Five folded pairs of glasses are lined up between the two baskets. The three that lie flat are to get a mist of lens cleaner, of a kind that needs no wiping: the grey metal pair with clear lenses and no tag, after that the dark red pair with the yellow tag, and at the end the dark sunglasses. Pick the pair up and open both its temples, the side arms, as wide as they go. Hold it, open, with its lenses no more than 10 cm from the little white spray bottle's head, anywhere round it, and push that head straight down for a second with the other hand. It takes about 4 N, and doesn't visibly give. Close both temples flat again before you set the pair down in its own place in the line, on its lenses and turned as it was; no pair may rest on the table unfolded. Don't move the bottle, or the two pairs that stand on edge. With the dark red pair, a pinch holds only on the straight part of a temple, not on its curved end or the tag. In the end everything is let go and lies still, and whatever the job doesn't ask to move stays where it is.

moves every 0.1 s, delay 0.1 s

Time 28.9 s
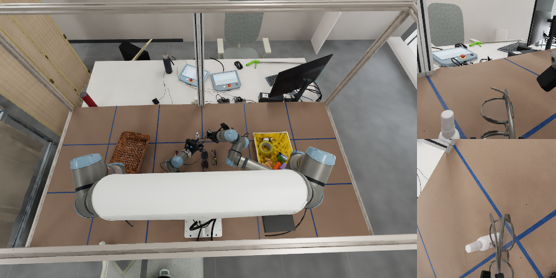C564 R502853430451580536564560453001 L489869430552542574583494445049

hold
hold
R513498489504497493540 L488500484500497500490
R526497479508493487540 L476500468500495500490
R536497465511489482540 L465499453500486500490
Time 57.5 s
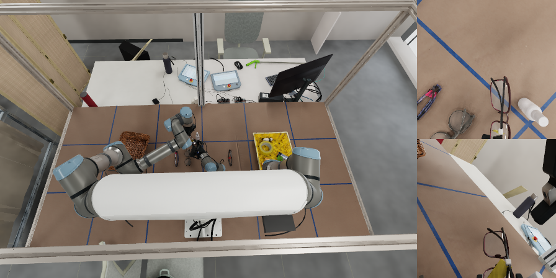C564 R473870428457535583557438555040 L467852432500600500572500570000

hold
hold
hold
R512499486499502502490
R525499471498504504490
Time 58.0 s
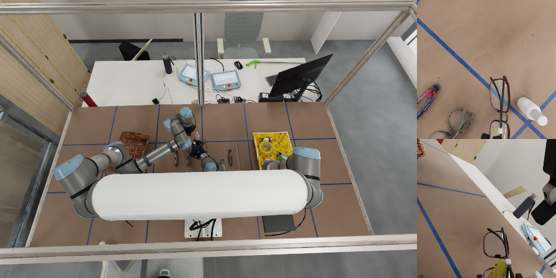C564 R474870428457535583557439555040 L467852432501600500572500570000

R539499459495511510490
R548499451493517516490
R554499448491521521490 L498502500505501495518
R557498447490524525490 L497504499510502489518
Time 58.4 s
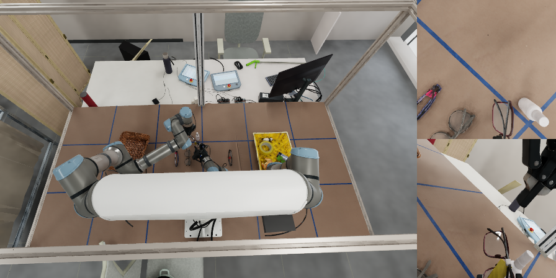C564 R483870419462535586567447551040 L467852432500600500572500570000

R560500448490526526490 L495507499515503483518
R561502449489526527490 L493509497517504479518
R562509451489527528490 L493509496519504477506
R562515453489527528490 L492509496519505476500
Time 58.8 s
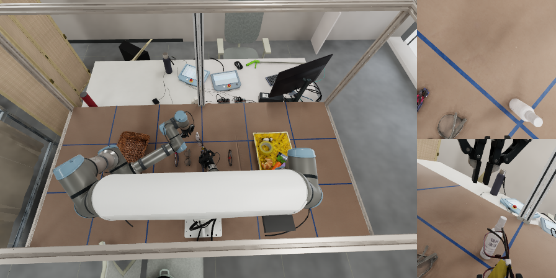C564 R498870407474537589587468539040 L466854433514598512572481567018

R558528459489527528490 L492508495520505475500
R553540464490527528490 L492508495520505475500
R541547473492520521490 L492508495520505475500
R530551480495514514490 L492508495520504475500
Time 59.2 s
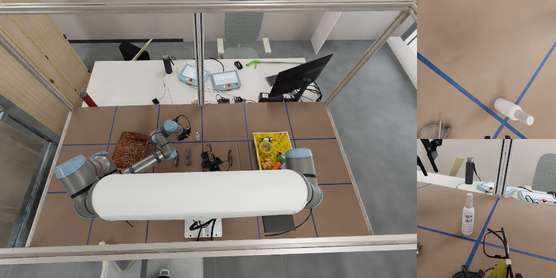C564 R511878398485541590598493520040 L464856432534590528568456558018

R519546488497508508490 L492507495520504475500
R512542493499504504490 L490509495519504475500
R507533496 L492507495514503481500
R502524498 L494504496510502487500
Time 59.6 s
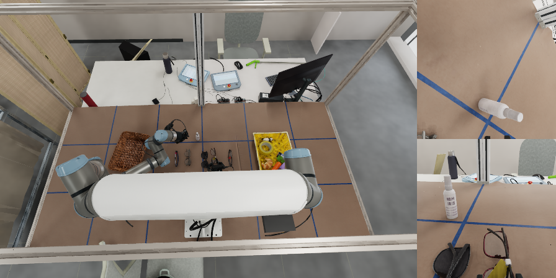C564 R516888395488542590599500513040 L462858432552576540559434547018

R501518499 L496503496505501493500
R500513499 L497502497503501497500
R500509499 L498501498
R499505499 L499501498
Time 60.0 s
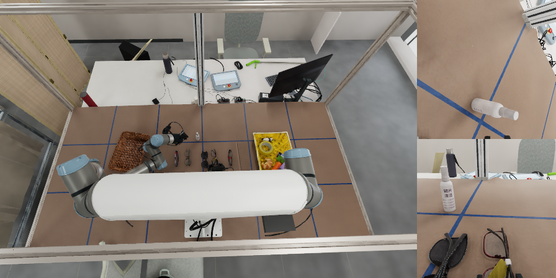C564 R517893395488542590599500513040 L461858431556570543556429543018

R499503499
hold
hold
hold
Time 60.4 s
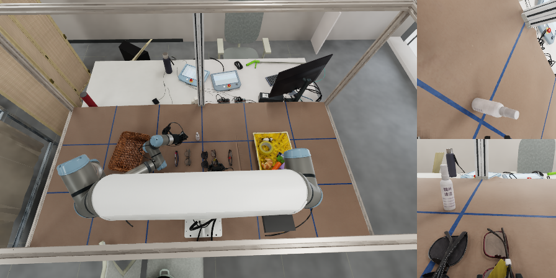C564 R516893395488542590599500513040 L461859431556570543556429542018

hold
hold
R500501500499500499514
R500500500499500499512
R500500500499500499512
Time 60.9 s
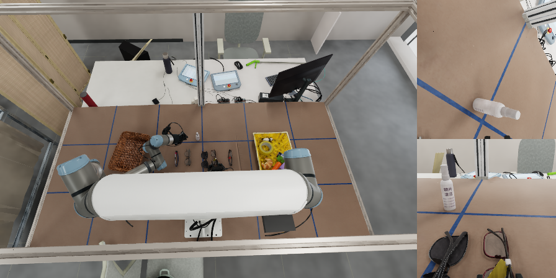C564 R516893395488542590599500513040 L461859431556570543556429542018

R500500500499500499512
R498484495498500500508
R496469489497499500500
R488464477490498499520
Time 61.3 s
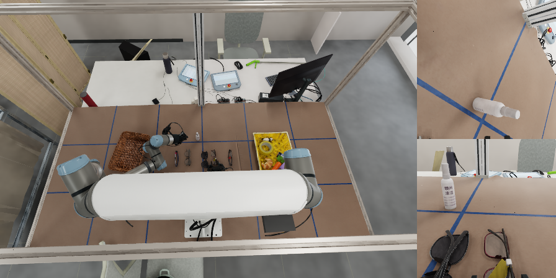C564 R516891394488543589599500513052 L461859431556570543556429542018

R481464466483496497520
R471475458476494496521
R465485452472493496521
R458499455472493496507
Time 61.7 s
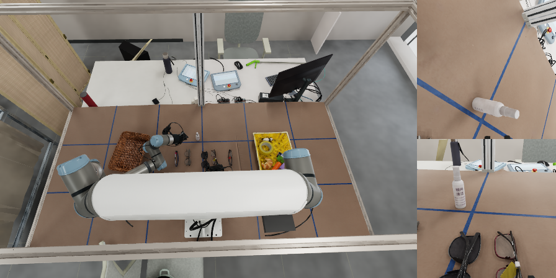C564 R511884386487556582599499517072 L461859431556570543556429542018

R452509458473494496500
R461510470480495497500
R472508481487497498500
R484504491493498499500
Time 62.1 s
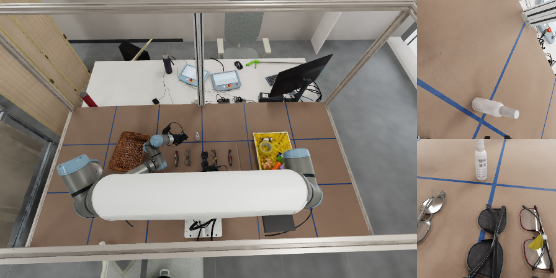C564 R501886376485572568598500522072 L461859431556570543556429542018

R492502496496499499500
R497501499
hold
hold
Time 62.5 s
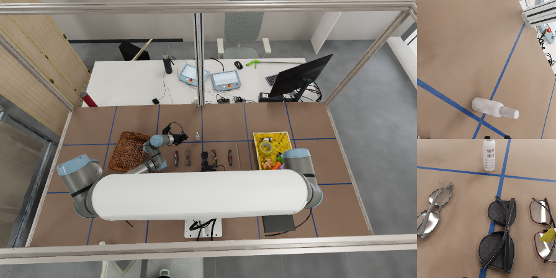C564 R499886375485575565597500522072 L461859431556570543556429542018

hold
hold
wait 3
R499501509508500502500
R498503517516500504500
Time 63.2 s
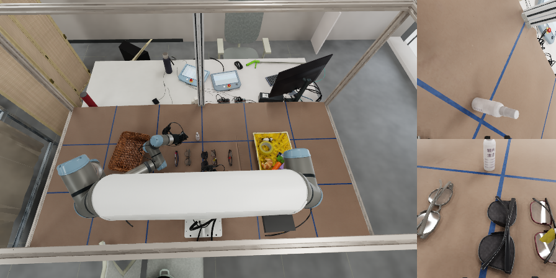C564 R499886375485574565597500522072 L461859431556570543556429542018

R497506524523500505500
R496509527528500506500
R496511528527500505500
R496512528526500505500
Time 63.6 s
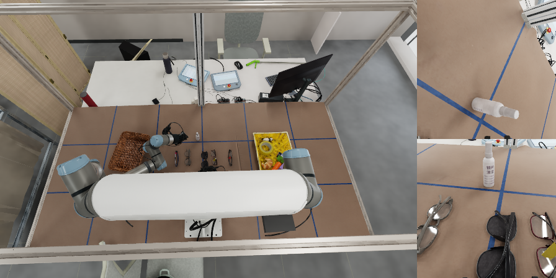C564 R498888382482559578597500522072 L461859431556570543556429542018

R497513526520500504500
R497514525515500503500
R497514520509500502500
R497513518505500501500
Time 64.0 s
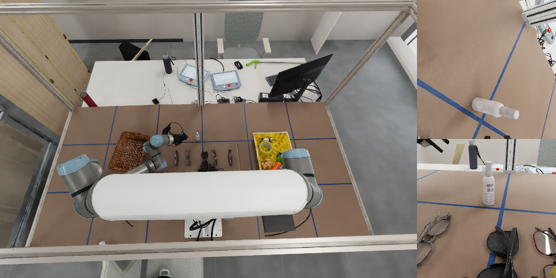C564 R497891388480545587597500522072 L461859431556570543556429542018

R498511513
R498509508
R499506505
R499504502
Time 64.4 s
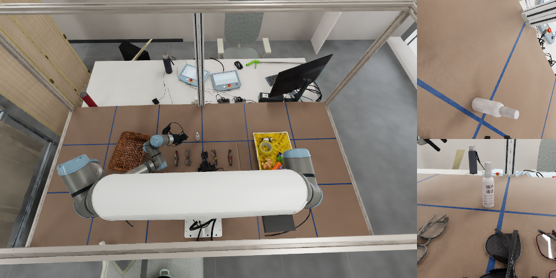C564 R496893391480543588597500522072 L461859431556570543556429542018

R499503501
hold
hold
hold
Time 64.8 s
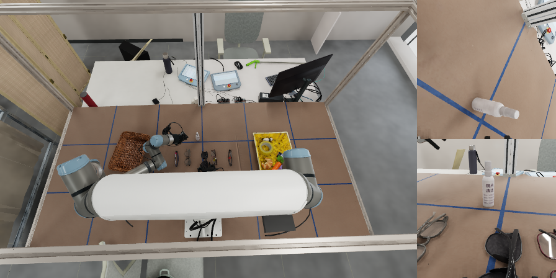C564 R496894391480543588597500522072 L461859431556570543556429542018

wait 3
R501499500
R501498500
R501498500500500500460
R501499500500500500460
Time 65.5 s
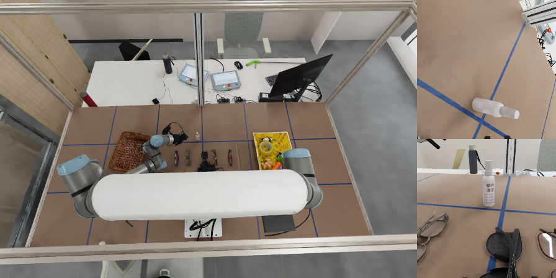C564 R496894391480543588597500523072 L461859431556570543556429542018

R501500500500500500460
hold
R501501500500500500460
R501500500500500500460
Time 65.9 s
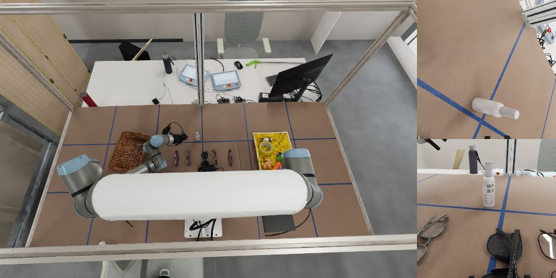C564 R496893391480543588597500523058 L461859431556570543556429542018

R500481502500500500460
R499461504
R494445513503492491490
R489435522506484483490
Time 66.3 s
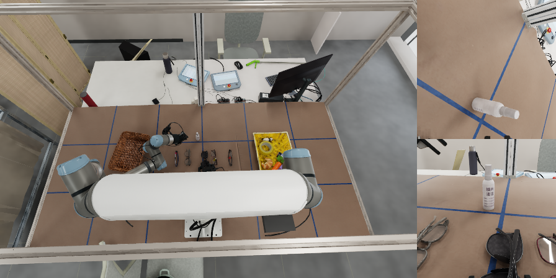C564 R496888392479543588597500523058 L461859431556570543556429542018

R481440536509477475490
R474448548511472470490
R467462558512470467490
R461472564512468466490
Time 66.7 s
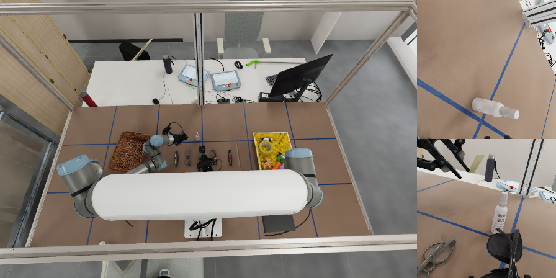C564 R491875401472542586589477540058 L461859431556570543556429542018

R457483567512468466490
R455489569512467465490
R453494569510473471490
R452496569508478477490
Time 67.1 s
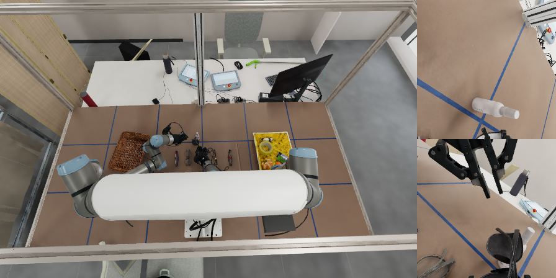C564 R481872417461543581565450557058 L461859431556570543556429542018

R463497553506486485490
R474497536503491492490
R484497521502495496490
R491498510
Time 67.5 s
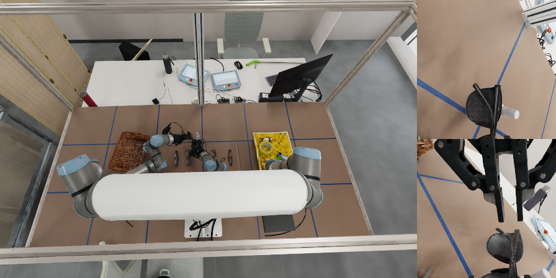C564 R472871428457544579551440562058 L461859431556570543556429542018

R495498505
R497498502
R498498501
R499499500
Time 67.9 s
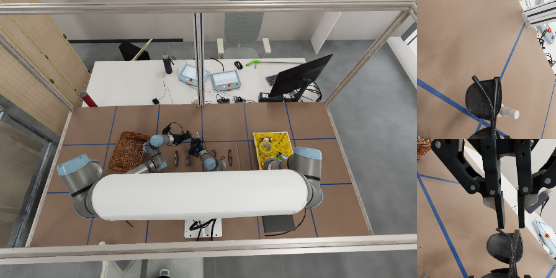C564 R471871430456544578550439562058 L461859431556570543556429542018

R499499500
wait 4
L510514507
L521528514
L524531516
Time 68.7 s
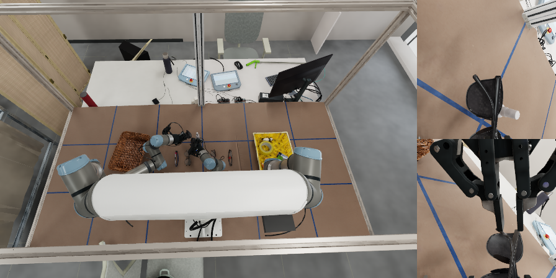C564 R471871430456544579550439562058 L462860432556570543556429542018

L525529515
L518520511
L512512507
L507506504500500500482
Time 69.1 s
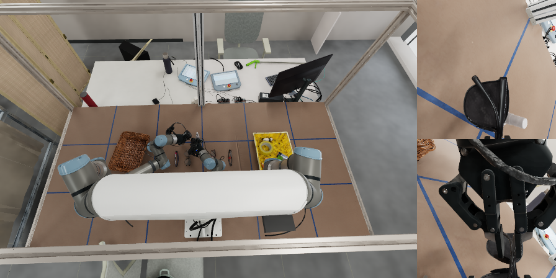C564 R471871430456544579550439562058 L467867435556570543556429542018

L504503502500500500482
L500498499496505497482
L495494497492510494490
L490491495488515491493
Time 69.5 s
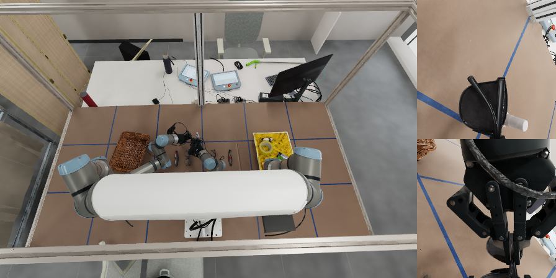C564 R471871429456544578550439562058 L468868436558570541556429542007

L487487495485519489493
L485486495484521488493
L483485496483521488493
L485487498487516491493
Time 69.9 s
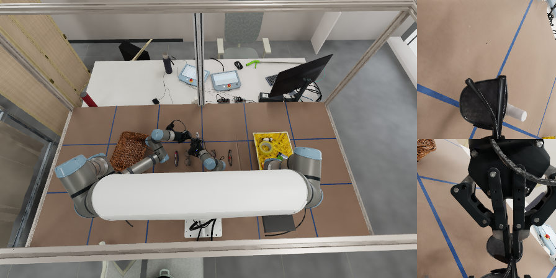C564 R471871429456544578550440562058 L466866434570568522556429542007

L487490499492511494493
L490493501495506497540
L492495501498503499540
L496497502495499510540
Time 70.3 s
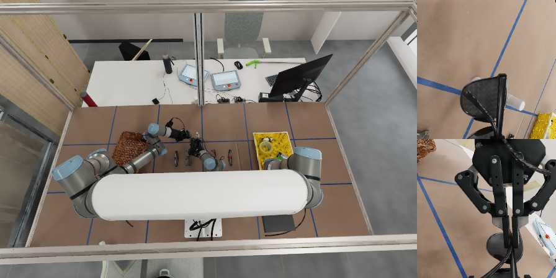C564 R471870429456544578550440562058 L465864434575565511556429542007

L499498503492496520540
L502498501489494530540
L503497499487493536540
L501494497487493540540
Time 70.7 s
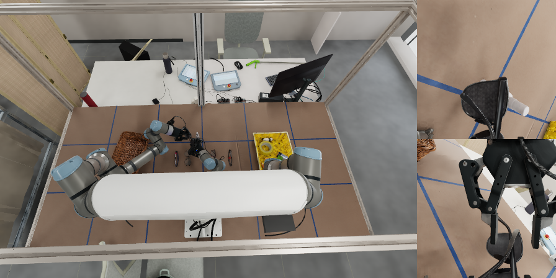C564 R471871429456544578550439562058 L465864435562578508565443549047

L500490496486493542540
L494490491485494549534
L488493487484495555520
L483492483482498561505
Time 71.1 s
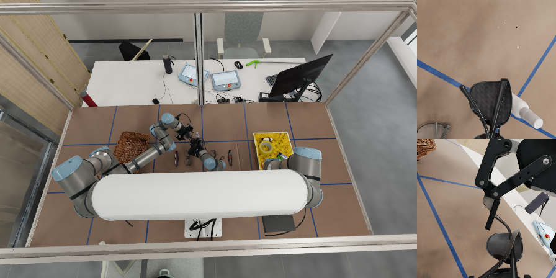C564 R471871430456544578550439562058 L466864436533594501577473558086

L479490480480500567500
L472497475479502561500
L466505471477502555500
L468503470480502543500
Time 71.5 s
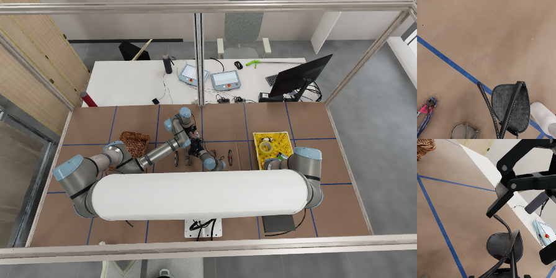C564 R471871430457544579550439562058 L462865433487598486578518560088

L473501474484501529500
L472486474488501520500
L469473475491500514500
L464459472492500511500
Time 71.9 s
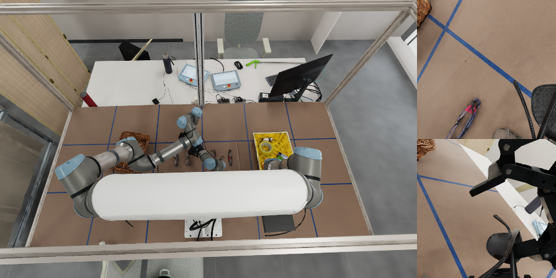C564 R471871430456544578550439562058 L455864426464589473571545555088

L460449470493500509500
L451460502497500504500
L443475533500500501500
L451487543
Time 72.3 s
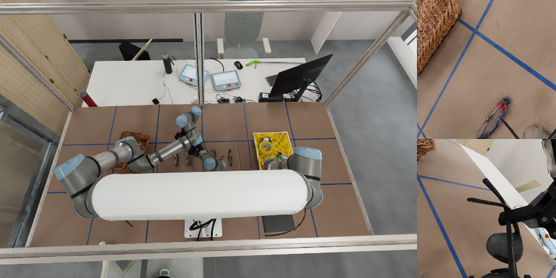C564 R471871430456544578550439562058 L446854422459586469568551552088

L461494543
L473498530
L482499518
L509505488
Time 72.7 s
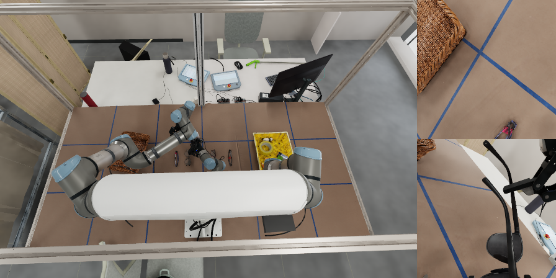C564 R471871430456544578550439562058 L438853432459586471569550553088

L534510461
L543504438498498498500
L546496421495497496500
L541489416493495495500
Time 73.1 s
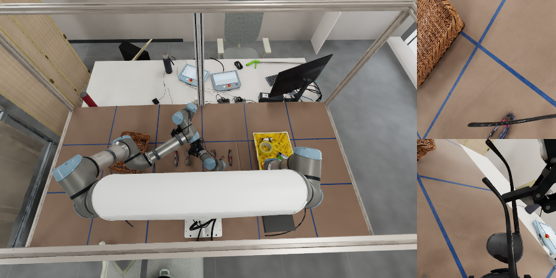C564 R471871430456544578550439562058 L446854423460587470569550553088

L535485416492494494500
L527487431494495496500
L520490447496497497500
L512494466497498498500
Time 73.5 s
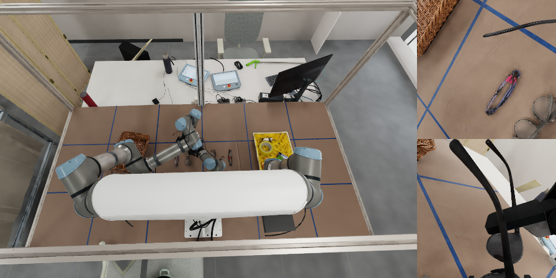C564 R471871430456544578550439562058 L455851405465586463569550553088

L506496480
L509484503507501493500
L514470523516502487500
L533467530528503475500
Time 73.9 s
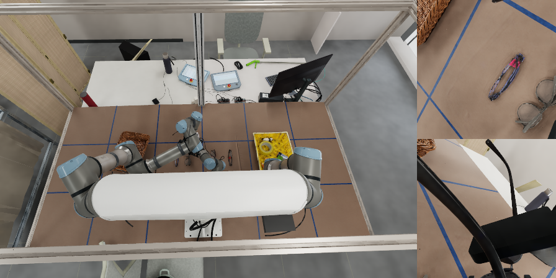C564 R471871430456544578550439562058 L458849402468588465570547554088

L550466533539503464500
L544474524533502469500
L533481514524501476500
L519487504513500486500
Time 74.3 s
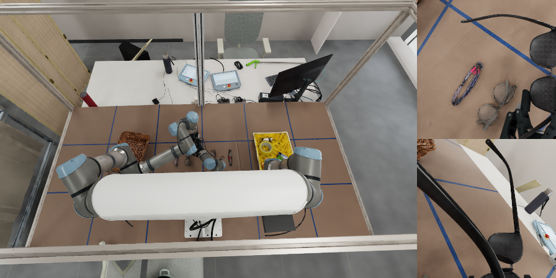C564 R471871430456544578550439562058 L469843410490599493579512560088

L508492501506500493500
L502496499503500497500
L499498499
L498499498
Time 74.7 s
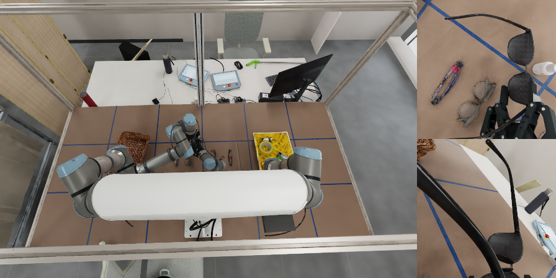C564 R471871430456544578550439562058 L471841411496600498579504561088

L498499499
L498500499
hold
hold
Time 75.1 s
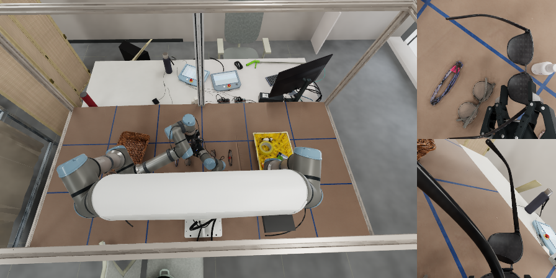C564 R471871430456544578550439562058 L471841411497600499579503561088

hold
hold
hold
hold
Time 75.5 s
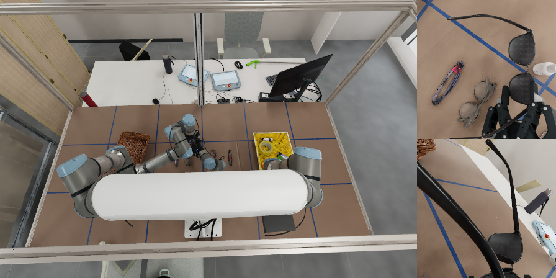C564 R471871430456544578550439562058 L470841410496600498579504561088

hold
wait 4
L508509526500500498460
L516518553501500498460
L523529577501500497460
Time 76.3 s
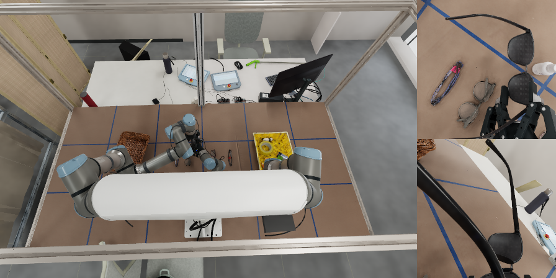C564 R471871430456544578550439562058 L472842413497600498579503561088

L528537592502500497490
L528549593501500497460
L526560590501500498460
L519557566500500499460
